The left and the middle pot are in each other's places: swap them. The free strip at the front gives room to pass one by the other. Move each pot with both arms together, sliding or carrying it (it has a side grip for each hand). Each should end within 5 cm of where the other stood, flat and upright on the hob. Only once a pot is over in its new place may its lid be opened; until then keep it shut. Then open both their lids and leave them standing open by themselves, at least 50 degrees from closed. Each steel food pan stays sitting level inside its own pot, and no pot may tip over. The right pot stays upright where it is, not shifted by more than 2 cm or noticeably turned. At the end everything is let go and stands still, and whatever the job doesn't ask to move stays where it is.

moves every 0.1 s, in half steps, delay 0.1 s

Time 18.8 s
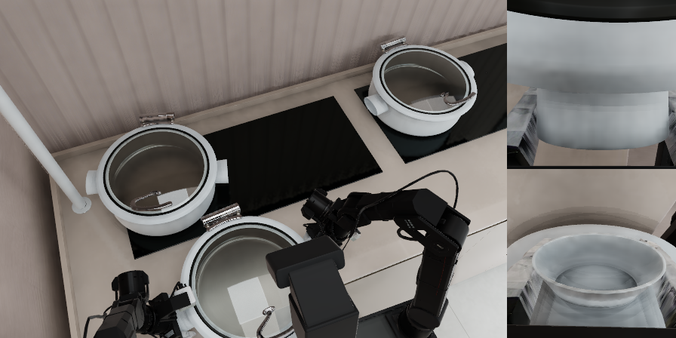C558 R536768343470594487542501409078 L458767305550584522542499409079

R505506497500500500490 L495512503502500501490
R513508498499502497490 L494514500499500502490
R514506496 L497508497
R514506496
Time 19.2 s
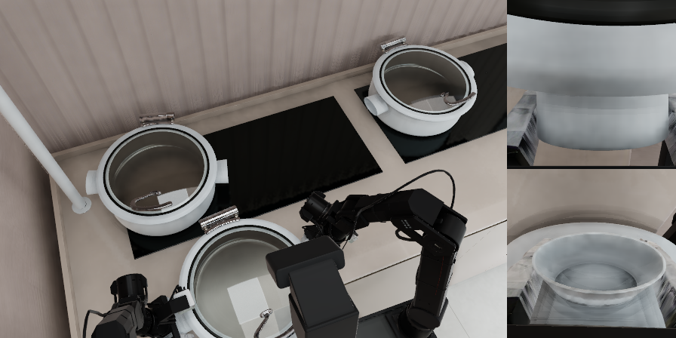C558 R535769342469594487542501409078 L457770305549585522542499409079

R514506496 L500496500
R514506496 L502496501
R513506498 L502496501
R513506498 L502496501
R513506498 L500496500
R511506497 L500496500
R511504497500500494521 L502496501500500500520
R511504497500500494521 L502496501500500500520
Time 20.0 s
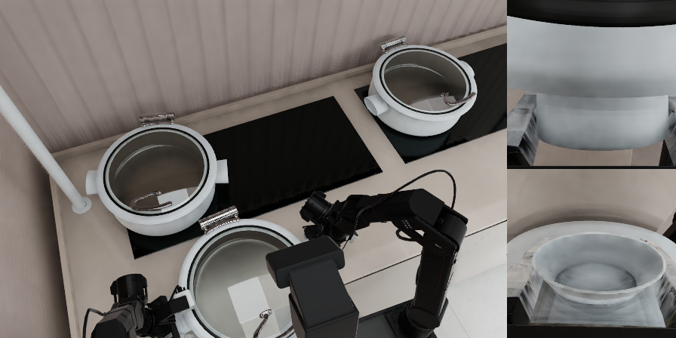C558 R535769342468594486542501409079 L457770305549585522542499409079

R509504497499500496518 L500496500502500501517
R494500500
R494498500
hold
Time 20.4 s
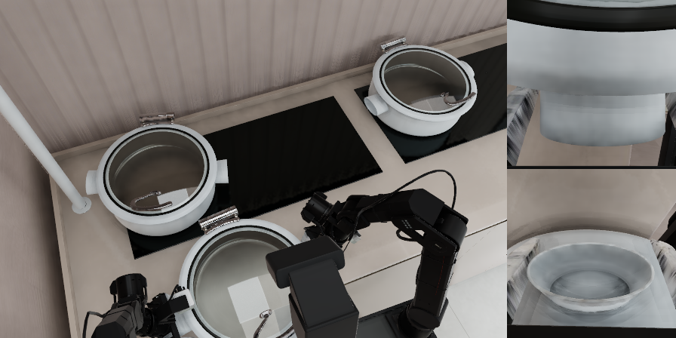C558 R538770342471595486542500409098 L457769305549584522542500409097

hold
R505480504511500493500 L487490496
R512460508520502483500 L475478492
R513422517535502482500 L457456490501496503500
R512398527545500483500 L442440489505496504500
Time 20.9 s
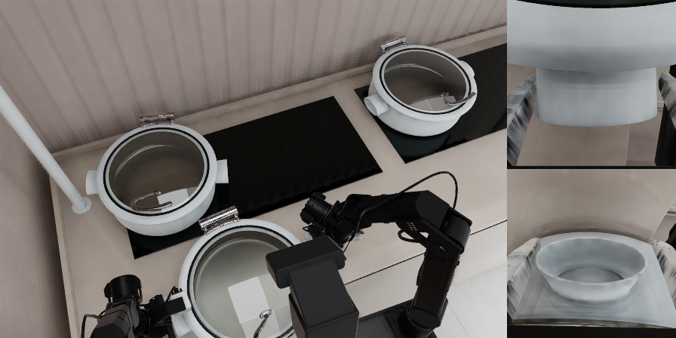C558 R540765343480598497541506409098 L454767303549585520540499408097

R489398551545494511500 L441434514517494512500
R466410571539488534500 L443438538529492520500
R453442590537490542492 L462446559539498528487
R444466593535490541492 L478452566541500528487
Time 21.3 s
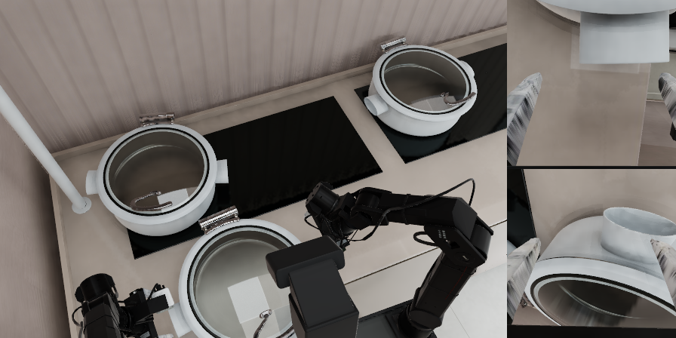C558 R538749352474594521544531416098 L446757305544585529541510409097

R437502589532492532486 L491450573543504529479
R433524583530494525490 L498448571541506530486
R424544576529496522486 L497448573538506531479
R424550572527498521491 L496448575536506531486
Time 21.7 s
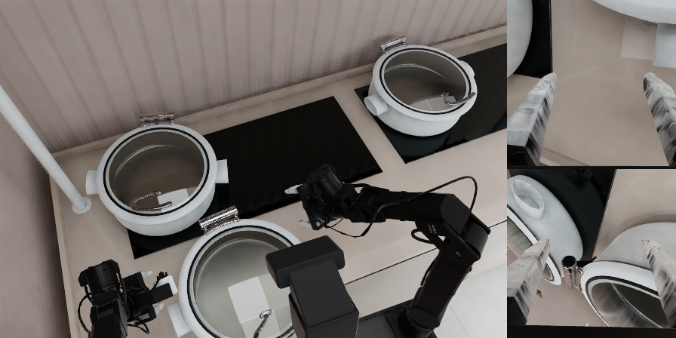C558 R523745372447574542536564433080 L441748320524581553536544417069

R421548567527500521486 L497448579537506529479
R419542566528500524490 L499448580536506526486
R418536564531498527494 L498452575534506526492
R419534560530496529500 L499456573534504526500
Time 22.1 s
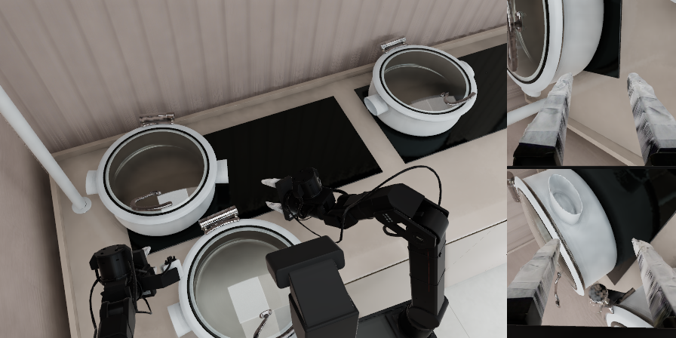C558 R506752386435552555523583449064 L438737335509569572522569431046

R424536557532492530500 L501464574534502526500
R428536558536490531500 L503474575531502527500
R440532554526492523500 L504502564517502518500
R448530548515496513500 L507526557506502508500
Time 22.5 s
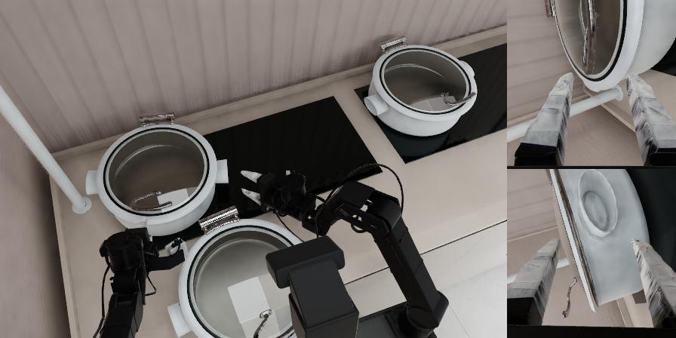C558 R491757397424524560506595470064 L437728350497549587508587451045

R469510530508498507500 L504530533
R487494513505500504500 L504526512
R497494503 L504516501
R499496502 L502506501
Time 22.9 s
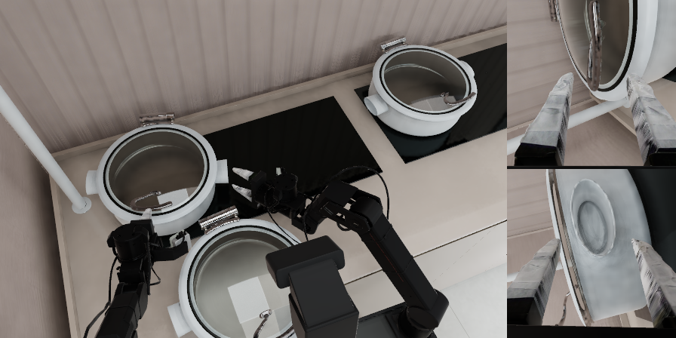C558 R486760401422518560503597474064 L437731355497548588506588452045

R497496501
hold
hold
hold
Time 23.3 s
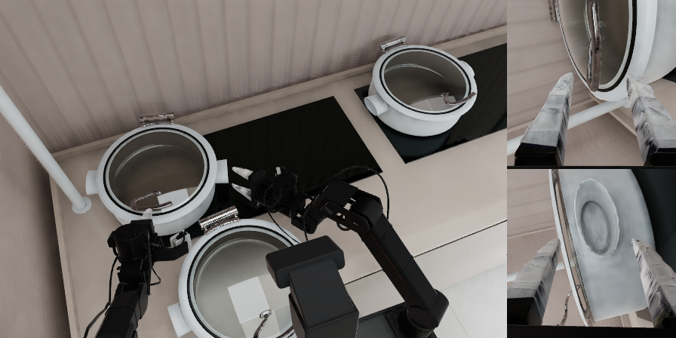C558 R486759402422517560502597475064 L437731355497548588505588452045

hold
R488504511 L501510515
R475506523 L501520530
R458512537 L501534549
R450516544 L501542559
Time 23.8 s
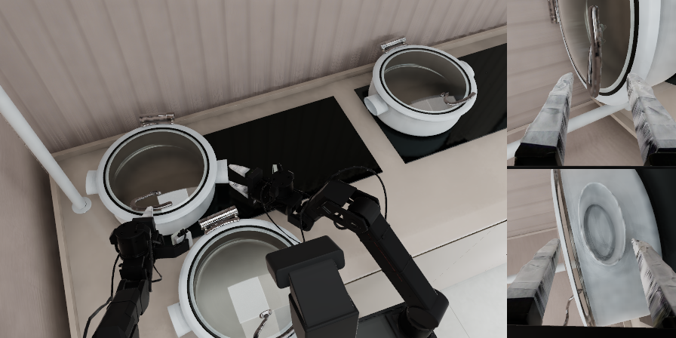C558 R484759404422517560502597475064 L437732357497547588505588453045

R458514539 L501540555
R467510529 L500534544
R482506517500500500460 L499522527496500499460
R492502510500500500460 L499512515498500499460
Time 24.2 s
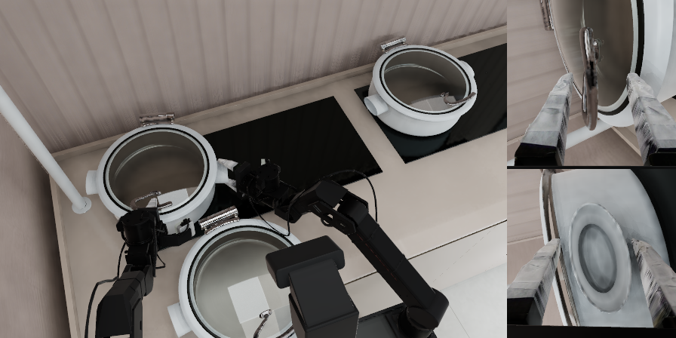C558 R475762411422517560502597475057 L437739367497549587505587452038

R498502506500500500460 L500504506501500498469
R499498504502500501460 L500506500498500499489
R501498504499500502460 L500508500496500499491
R501498503499500502460 L500506500496500499491
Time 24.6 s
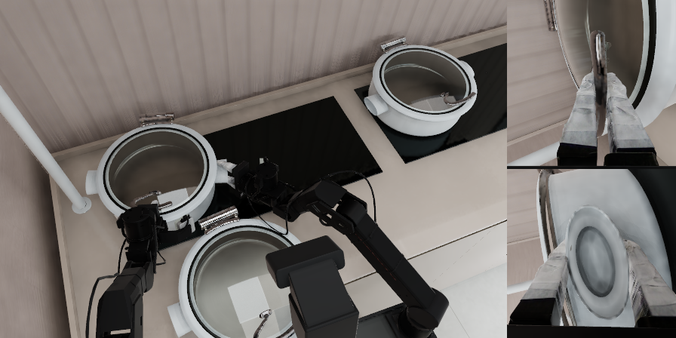C558 R474762411422518560503597475044 L437738369497547588505588453010

L500508500496500499491
L501508498
L501508498
L500506500
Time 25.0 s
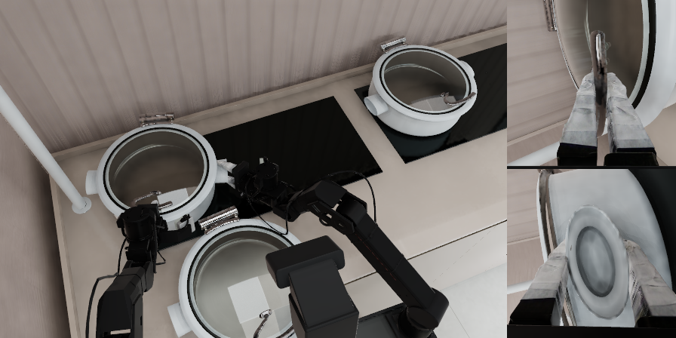C558 R474762411422518560503597475044 L437738369497547588506588453010

L500506500
R504498512500496500490 L511504504500496500491
R507500523500492500490 L522504505499492502491
R511500537500486500490 L541504511497486501491
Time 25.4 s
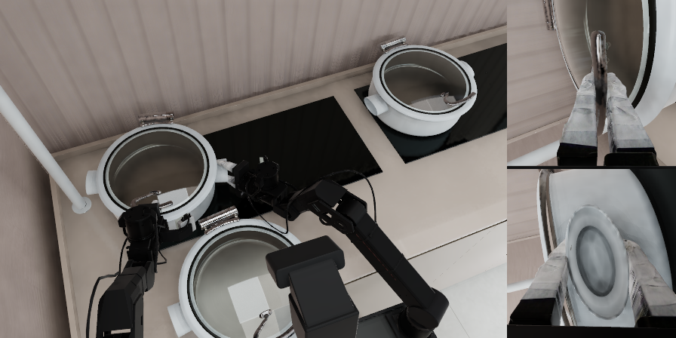C558 R474762412420517558503597475044 L438738369495547588507588453010

R512500546501482498490 L553504513498482499491
R515500556501478498490 L570502519500480500491
R516500560501476498490 L577500521500478500491
R515500562501474498490 L582502525500480500491
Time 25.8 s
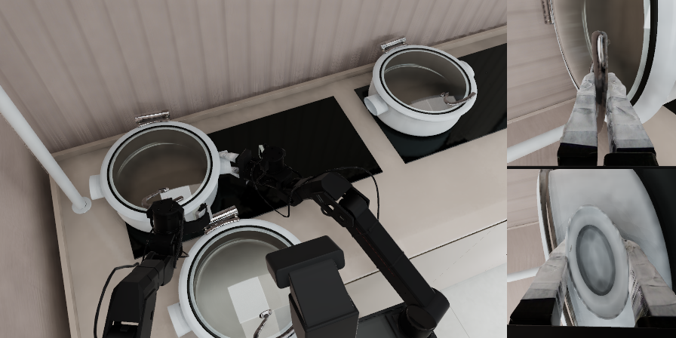C558 R475762420412517544507597476044 L445738372479548585516588455009

R513500563501474498490 L584502528500480500492
R512500554500480500490 L573502526498486499492
R510498547500486500490 L566504522498490499492
R507500530500492500490 L549502516500496500491
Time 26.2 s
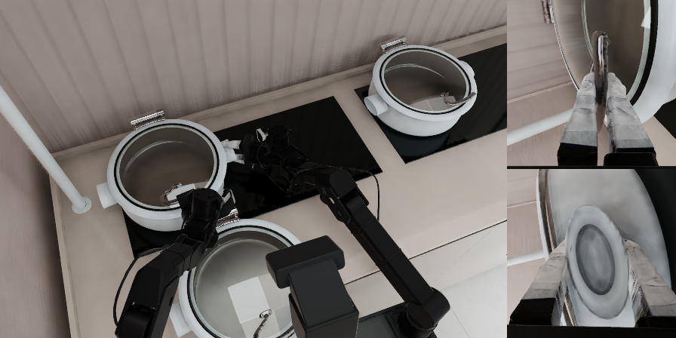C558 R476762428405517528511597478044 L454738376465548581523588458010

R507496517 L539502511500500500491
R506500508 L530502506
R504500506 L524502504499506497491
R503500503 L520502502499508497491
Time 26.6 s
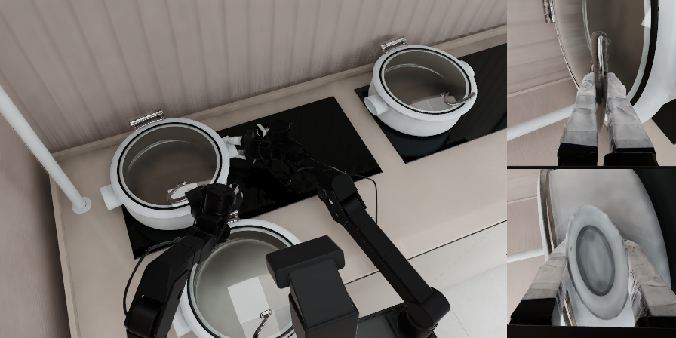C558 R477762431404517524512597479043 L458738378460547578525588460010

R503500503 L521502501499508497491
R503500503 L521502501499508497491
L520502502499508497491
L518502502499508497491
L519504500499506497491
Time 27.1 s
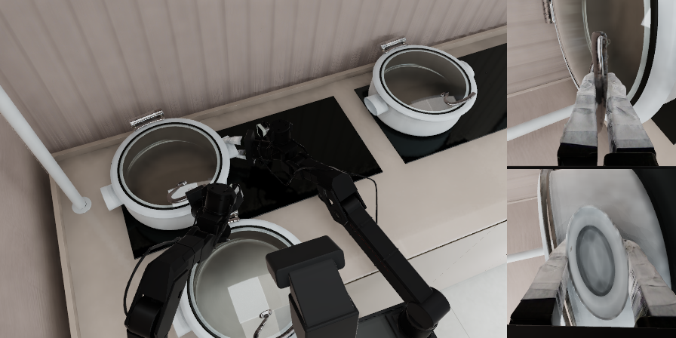C558 R477762432404517524512597479043 L458738378460547578525588460010

R501498503500500500517 L517502499499506497536
R501498503500500500517 L516502501499506497536
R500500500501498498515 L508498501503502499527
R494504494 L495488503504498499508
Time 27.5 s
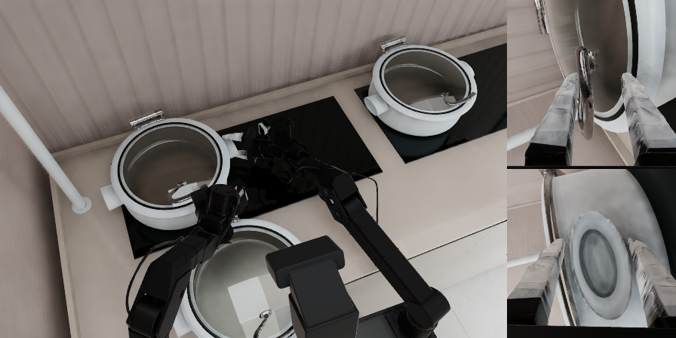C558 R478762433405518526512597477058 L462740378464550579524587456040

R492504491 L493488502
R494510492 L494490500
R496508494 L494494500
R494502498507522498500 L506480477
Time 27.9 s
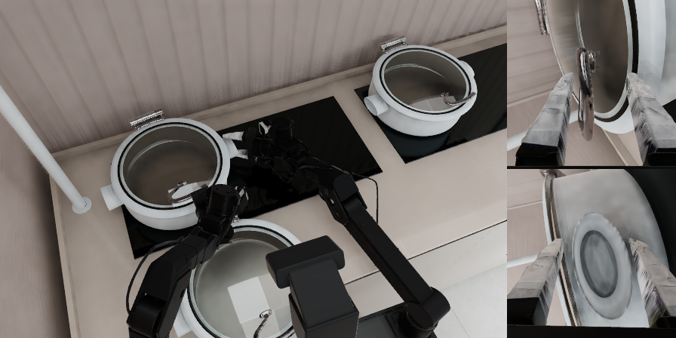C558 R478762433405518525512597478059 L462740378464549579524587457044

R491500501514544496500 L518466453
R490496486516558495500 L490472440505510497500
R490494480518566496500 L457484439509518497500
R492502480512552496500 L399498450510516501507
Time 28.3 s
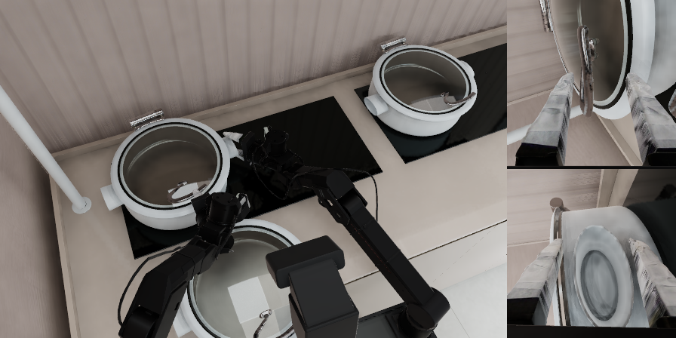C558 R479761436421515559508599485059 L462737371467548581522587457044

R491504482508538496500 L368502465513512506507
R496502492505522497500 L347510479501500503515
R499500497504510499500 L340522487488490498512
L342524501484492491517
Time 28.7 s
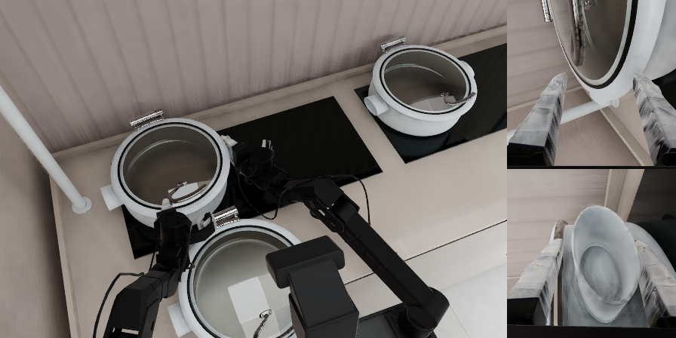C558 R477761433437513577506599489059 L442740366476547585515588456059

L348526509485498482512
L350530514487504477513
L354538515490510473508
L356548522492514468500
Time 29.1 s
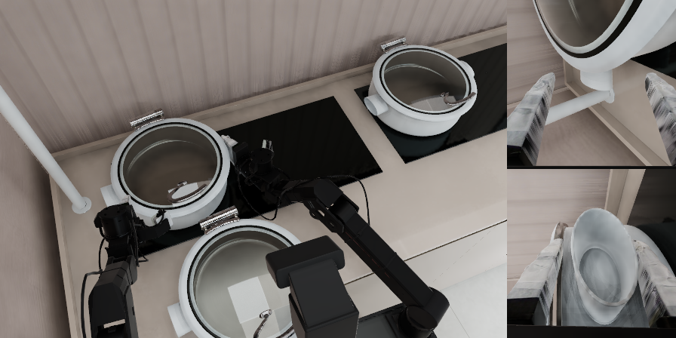C558 R477761433438512577506599489059 L419743368491556582522582447077

L357558526492516466500
L391568536494510475500
L425576543493502483500
L470560528493502489500
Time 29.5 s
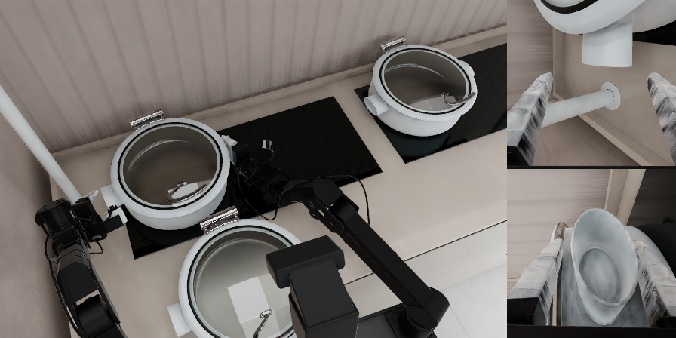C558 R477761433438512577506599489059 L399749374510557582530577443080

L488538511496500494500
L497518501
L498504499
hold
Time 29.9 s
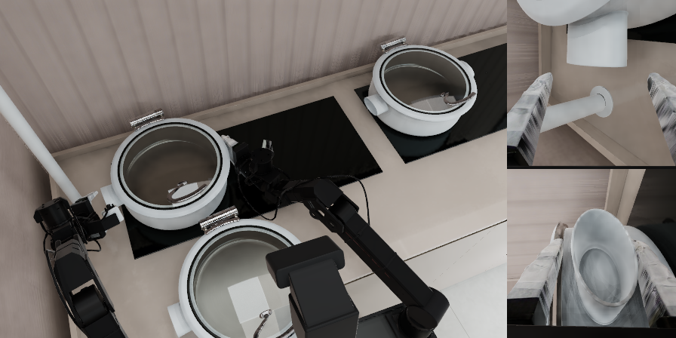C558 R477761433438512578506599489059 L397755377513558580532574441080

hold
L498510514
L497516528497500501500
R501502498 L501532547
R499502496498502499500 L510546560
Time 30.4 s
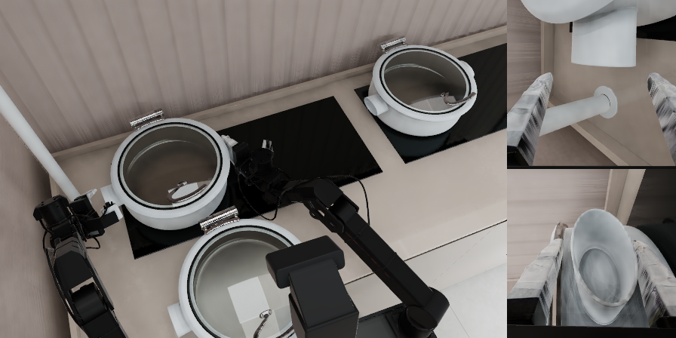C558 R477761433438512578506599489059 L395756380512558581531575442080

L513548551
R499498496 L512546540
R497498495499500502460 L509532524496502499460
R497498497499500502460 L506518515498502499460
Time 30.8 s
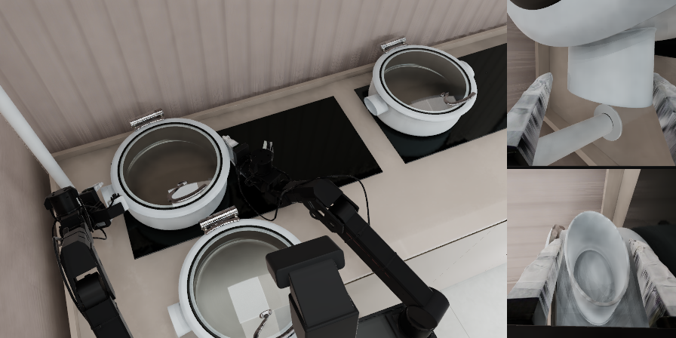C558 R478762433439514578507599488053 L396762388512559580531574441073

R497496497501500503460 L504510506498500499460
R497498497500500500460 L503504505500500500460
R497498497500500500460 L503504505500500500460
R497498497500500500460 L503506505500500500460
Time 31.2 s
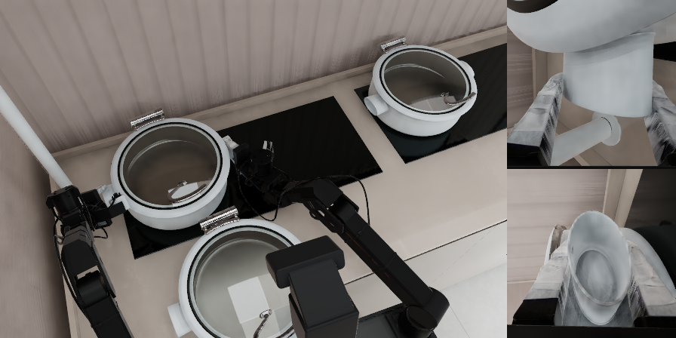C558 R478762433439513579507599489041 L397763388513559580531574440060

R497500497 L503506505
R497500497 L503504503
R497500497 L503504503
L503506503
R497500497 L503504503
L503504503
L503504503
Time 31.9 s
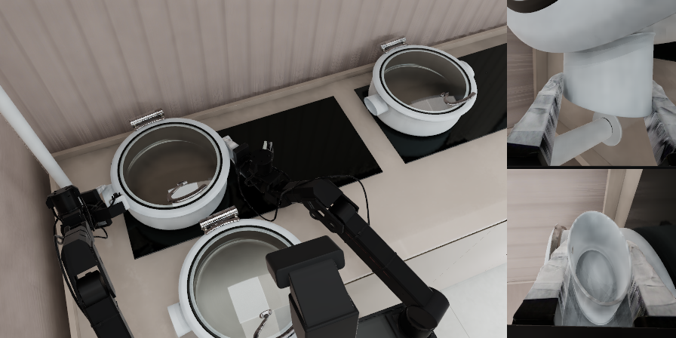C558 R478762433440513579507599489041 L397763388513559580531574440060

L503504503
L504504501
R516500503 L522504509
R534500511 L539504517
R564498523500502500490 L570502529499504497490
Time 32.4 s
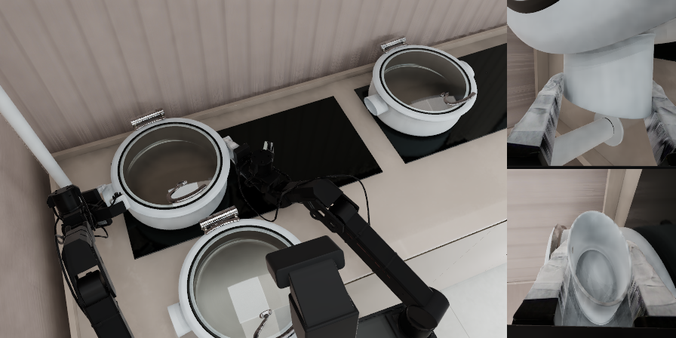C558 R479762433440513579506599489041 L397763389511559580530575441059

R590500534 L597500538499506496490
R614500544500508500490 L627500550500510494490
R631500550500512500490 L644500556498514493490
R636498549501514498490 L648502557498516493490
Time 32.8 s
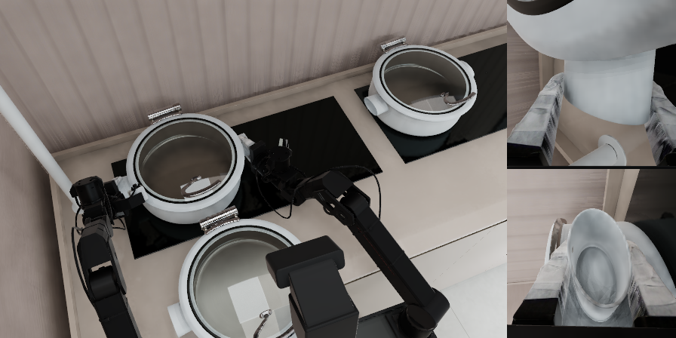C558 R492762436439513578506599489041 L409763397509559581529576442059

R636500549501512498490 L650504556496516492490
R636500547500512500490 L650504556498516493490
R639498546500514500490 L653504555498516493490
R637498543501512498490 L654506549498516493490
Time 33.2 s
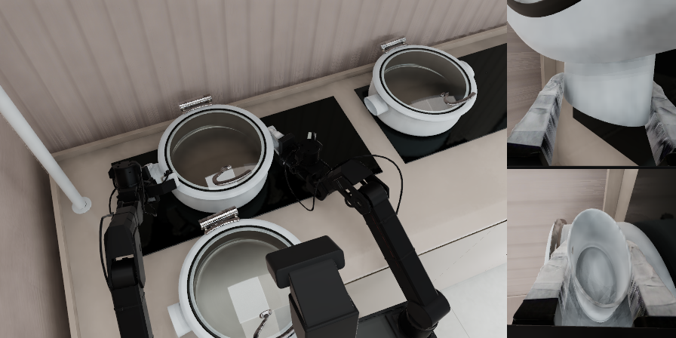C558 R512762442442513581505599488041 L427763406512559580528575440059

R638500541501510498490 L655504547497516495490
R638500541500510500490 L658506537497514495490
R639498539500508500490 L660506532498512493490
R639500537 L663506522498510493490
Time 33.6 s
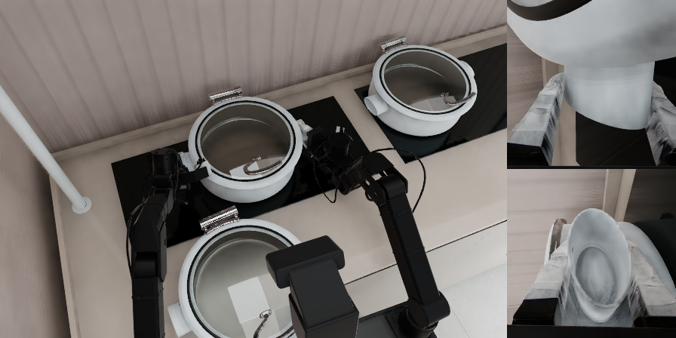C558 R537762450445513583505599488041 L451763417515559579526575439059

R639500537501504498490 L666506515498508493490
R634500534501500498490 L666506500497504495490
R630498532501498498490 L668508490497502495490
R615498529503496499490 L657508478497502495490
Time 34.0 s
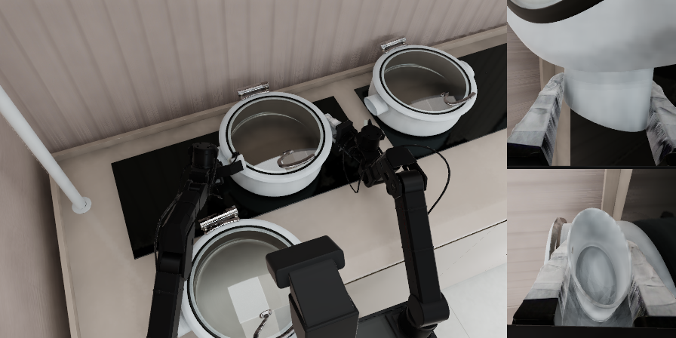C558 R559762455443513581505599488041 L474763421512559580528575441059

R601498525502496501490 L644506472498500493490
R574498518502498501490 L612506472497502495490
R554498514503498499490 L588506474496506494490
R531498508 L559508480495508496490
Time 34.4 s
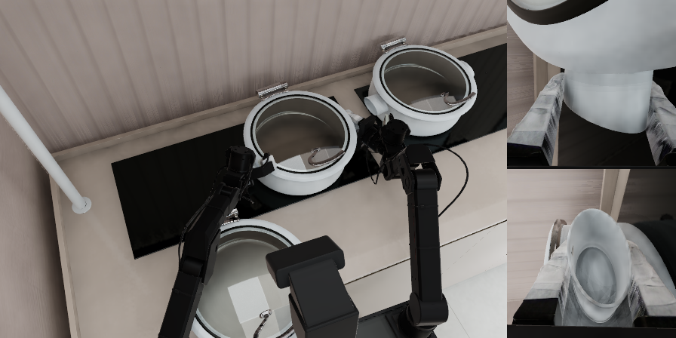C558 R574762458439513578506599489041 L492763419507558581533576444058

R520498504 L543506485495510496490
R514498502 L537506485495512496490
R514498502 L537506485495512496490
R514498502 L537504485497512495490
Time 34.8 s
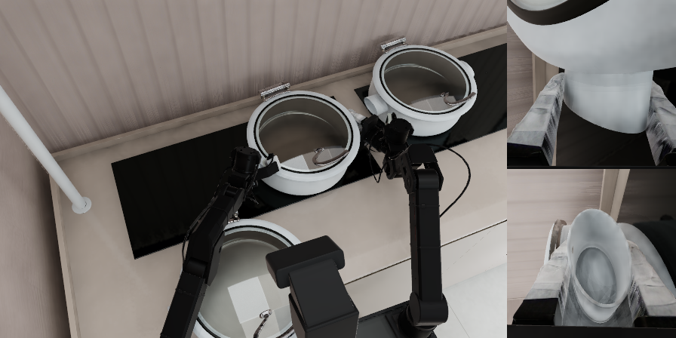C558 R576762459438513578506599489041 L494763418506558581533576444058

R514500502 L536504487497512495490
R511498504 L536502487497510495490
R508498503 L536502487495510496490
R508500503 L536502487497510497490
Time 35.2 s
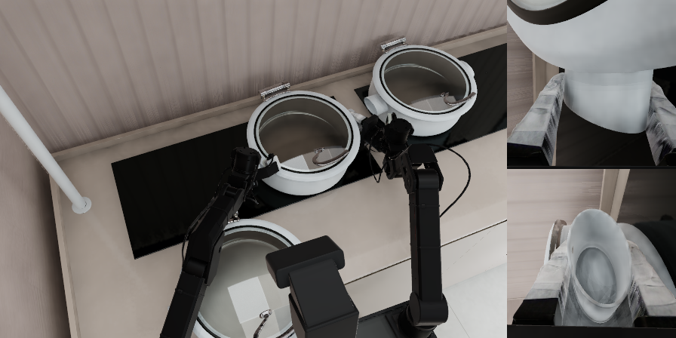C558 R576762459438513578506599489041 L494763418507557582533576444058

R508500503 L536508487495512496490
R508500503 L536504487496512494490
R506500502 L534504486496512494490
R504500501 L534506486495510496490
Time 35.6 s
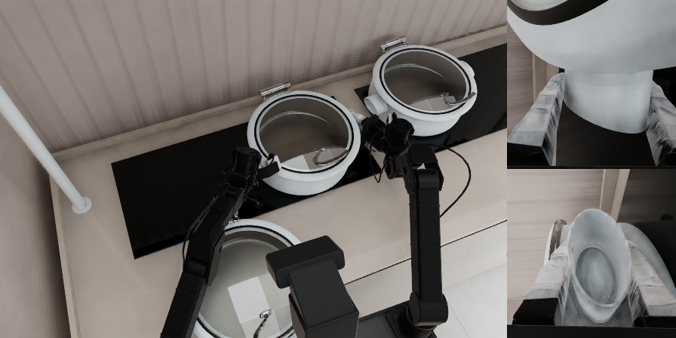C558 R576762459438513578506599489041 L494763418506558581533576444058

L534502486497510495490
L532506485495510496490
L530500487497510497490
L527504488497510497490
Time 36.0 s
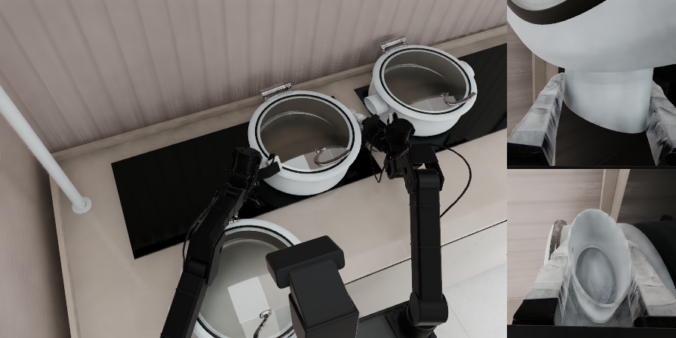C558 R577762459438512578506599489041 L495763418507557582533576444058

L525502489497508497490
L525502489497508497490
L523502489496508499490
L523504489496508499490
R498500499498500499521 L523504489496508499490
R498500499498500499521 L523504489496508499490
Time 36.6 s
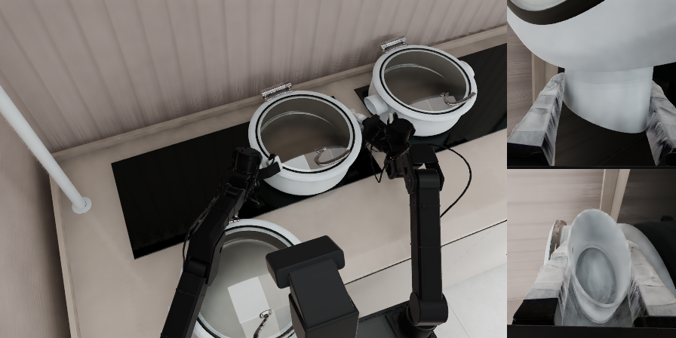C558 R577762459439513578506599489042 L495763418508557582533576444058

R498500499500500500518 L523504489496508499490
R496496499 L523504489496508499490
R496498499 L523504489496508499490
R497500497 L523504489496508499490
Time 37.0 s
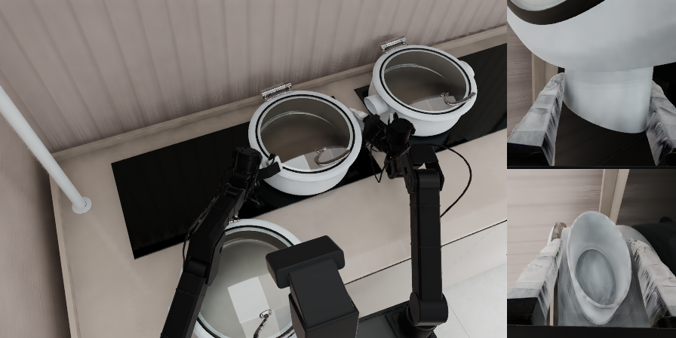C558 R577762459439513578506599489060 L495763418508557582533576444058

L523504489496508499490
R515498480 L523504489496508499490
R533494458 L523506489496508499490
R547482427496508499500 L523506489496508499490
R553474408497514497500 L523504489496508499490
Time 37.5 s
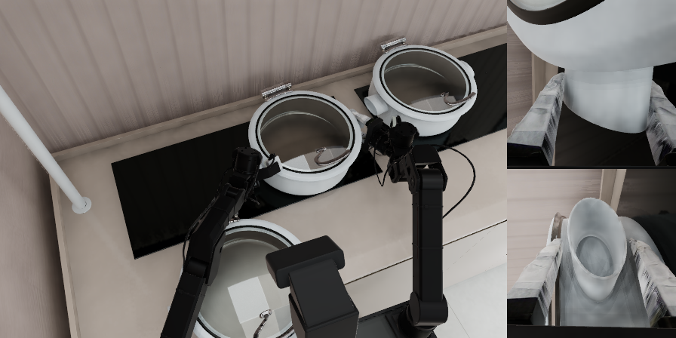C558 R580761454439513578506599488060 L495763418508557582533576444058

R527464391494520492508 L523502489497508497490
R507464389490528491508 L523502489497508497490
R482460382489526490517 L525502489496508499490
R461456382489520490513 L523502489496508499490
